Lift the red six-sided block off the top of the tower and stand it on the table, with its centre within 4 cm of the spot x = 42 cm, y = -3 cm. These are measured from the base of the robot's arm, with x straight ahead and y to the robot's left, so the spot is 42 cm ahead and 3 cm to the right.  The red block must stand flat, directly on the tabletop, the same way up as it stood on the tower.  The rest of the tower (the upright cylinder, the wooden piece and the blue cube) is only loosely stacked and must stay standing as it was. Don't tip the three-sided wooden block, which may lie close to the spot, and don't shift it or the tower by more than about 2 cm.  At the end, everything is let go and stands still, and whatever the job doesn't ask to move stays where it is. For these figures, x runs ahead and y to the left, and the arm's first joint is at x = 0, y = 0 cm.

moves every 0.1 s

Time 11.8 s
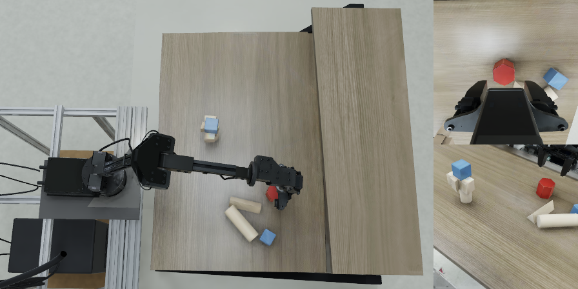C577 R535777290500600499502501600055

hold
hold
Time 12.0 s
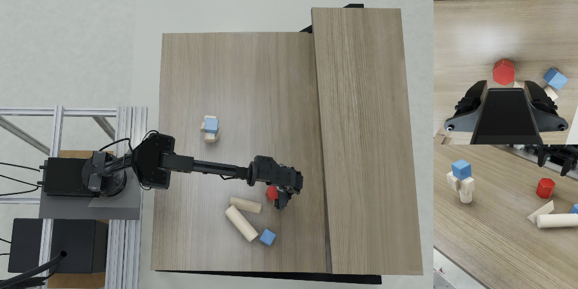C577 R535777290500600499502501600055

hold
hold
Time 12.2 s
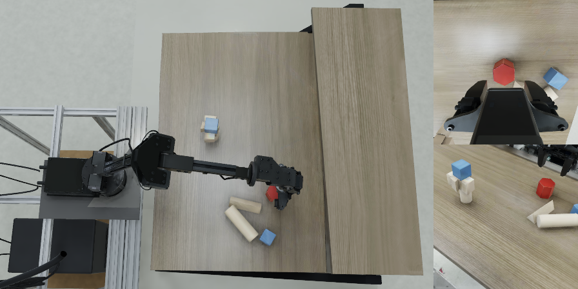C577 R535777290500600499502501600055

hold
hold
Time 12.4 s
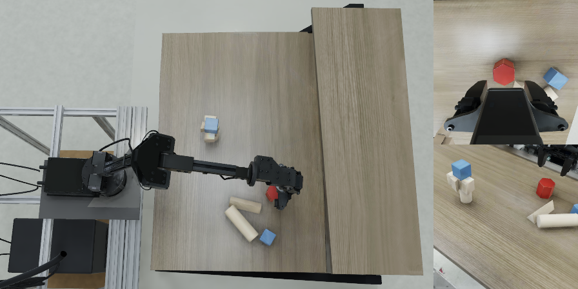C577 R535777290500600499502501600055

hold
hold
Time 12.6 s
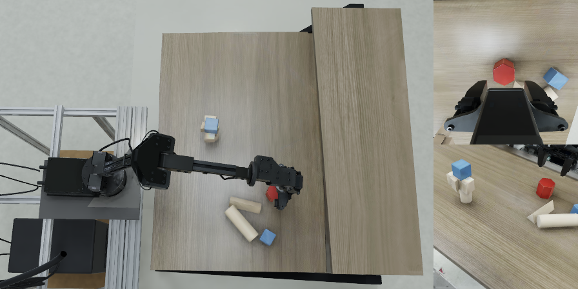C577 R535777290500600499502501600055

hold
hold
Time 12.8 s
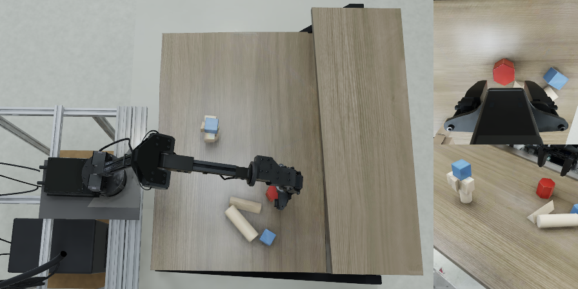C577 R535777290500600499502501600055

done
